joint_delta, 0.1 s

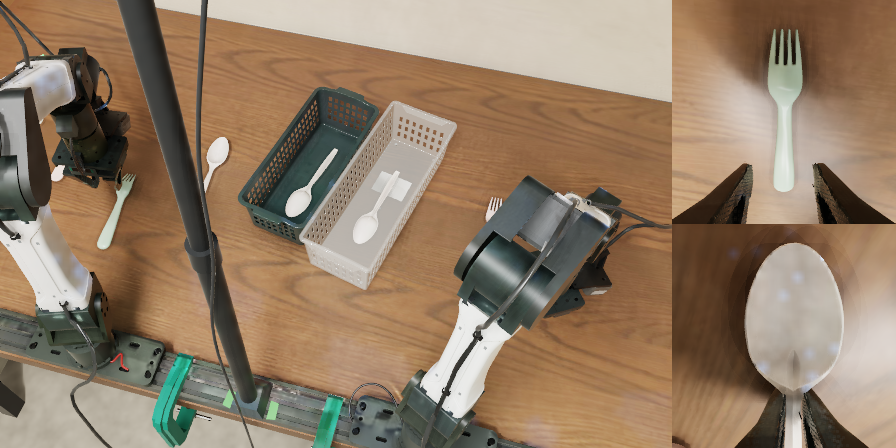R joints -27 102 55 -42 -1 31, 254 -382 13, 1 0 -100, -86 -52 -1, 11. L joints 19 95 62 -57 0 13, 261 344 75, 0 0 -100, 13 -99 0, 37. Camera -278 -197 977, 52 14 -84, 26 -97 0

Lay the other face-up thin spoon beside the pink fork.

R504501500498497499489 L500500500500500500501
